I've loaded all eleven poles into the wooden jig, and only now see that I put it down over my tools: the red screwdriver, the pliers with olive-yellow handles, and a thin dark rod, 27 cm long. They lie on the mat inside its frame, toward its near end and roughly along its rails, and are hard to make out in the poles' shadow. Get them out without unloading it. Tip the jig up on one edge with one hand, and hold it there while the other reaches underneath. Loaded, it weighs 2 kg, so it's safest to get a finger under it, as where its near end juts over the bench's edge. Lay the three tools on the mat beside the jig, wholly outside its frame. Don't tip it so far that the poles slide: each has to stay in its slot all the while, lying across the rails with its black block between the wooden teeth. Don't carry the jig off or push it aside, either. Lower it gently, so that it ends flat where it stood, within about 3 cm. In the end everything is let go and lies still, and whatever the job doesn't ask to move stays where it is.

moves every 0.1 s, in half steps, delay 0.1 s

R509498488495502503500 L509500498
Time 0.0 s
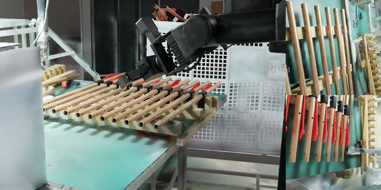C514 R543567654423556529534499594107e661506605 L491569552434558548560502580107e594507480

R519498476488502507500 L520500495
R536498456479504511495e536450503 L531502491500502500495e493466457
R549498446474506514495e546434508 L538502489502504500495e485460445
R559504432470504513493 L551508486500506500491
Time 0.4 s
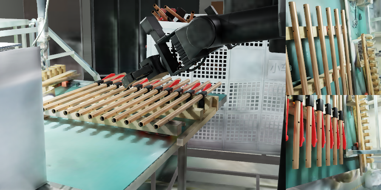C514 R547565648419552525537512592105e665500604 L494568551433556549560502580105e594503476

R560504429467506514495 L558510484500504498493
R559502431467506514493e531434502 L565512482500504498491e501448463
R559504432467506514495e530440520 L567512480500504500494e494448459
R557508432467504514494 L570514483499506498491
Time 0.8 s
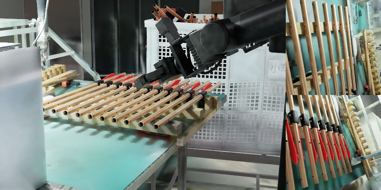C514 R557563635413546518537537585096e671488602 L504569548434554552562501578094e595494470

R554510433467506514500 L569516483499506498493
R548516442467508514495e510482517 L565516482500504498491
R543520445467508516500e509496531 L565518480500504498494
R537524444467502516495 L565518480500504500492e498472485
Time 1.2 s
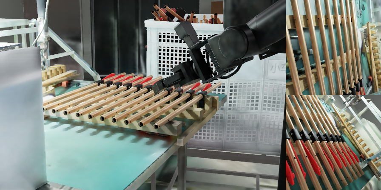C514 R567564623408538513535561572090e673482603 L517571545436554555565501576084e596486466

R531526450467504516500 L565520480500504500494e493478486
R527530459469506517500 L564522483500506498492
R524536463471508517500e489538512 L562524483500506498495
R519542468471508517500e485548519 L560526482502504500493
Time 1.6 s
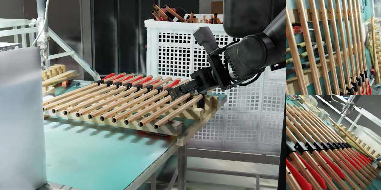C514 R574570614404527509528580553086e672485604 L529574542437552557568501574075e596482465

R513546466468504519500 L560528482502504500495
R507550473468504519495 L558532484500504500494
R506554477469506517495 L552534484
R502560484471506517500 L547536487502502500500
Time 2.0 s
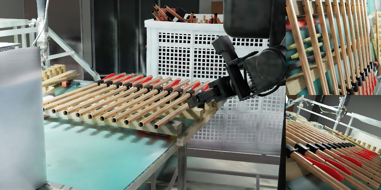C514 R577579608402516508518593531084e668495605 L540579539438551560570501571068e597483465

R498566485470506519500e453574513 L542538490502504500500e489528503
R492568492471506517500e446578519 L533536492e485528500
R488568491473502516500 L526530494502504500500
R488554499480504513500 L519524497
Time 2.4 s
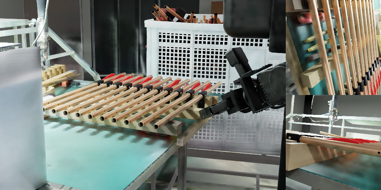C514 R578592605401505510506599509082e659508606 L548586536439550561571500570067e596487467

R487542501485504511500 L515522498
R492522500493502504500 L508512500
R494508500e491510512 L502504500
Re499504512
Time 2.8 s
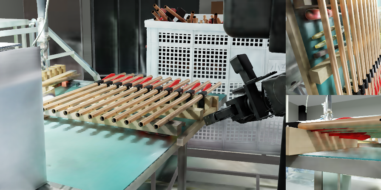C514 R576598605401500513500600500082e651516607 L551590536440550562572500570067e595490468

hold
hold
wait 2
R487498503
R472494503
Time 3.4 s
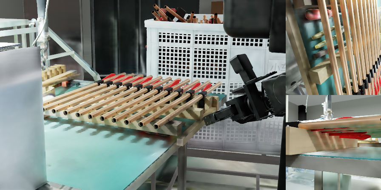C514 R576599605401501512501600500082e651517608 L551590536440550562572500570067e595490468

R466490504
R469492500
R475494502e497508520
R481494501e496506522
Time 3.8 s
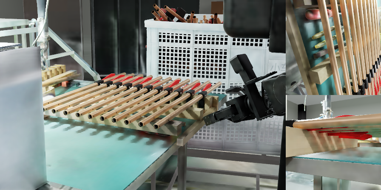C514 R570598606401501513501600500082e651517608 L551590536440550562572500570067e595490468

R483494496
R484496498
R483498502
R483498502
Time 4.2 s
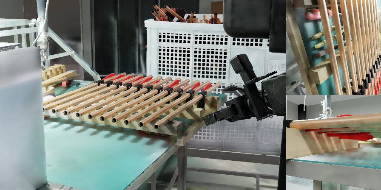C514 R567597606401501512501600500082e650518611 L551590536440550562572500570067e595490468

R485498500
R490496498500500502460e496506515
R495496497500500502460e497504514
R497498495500498502460
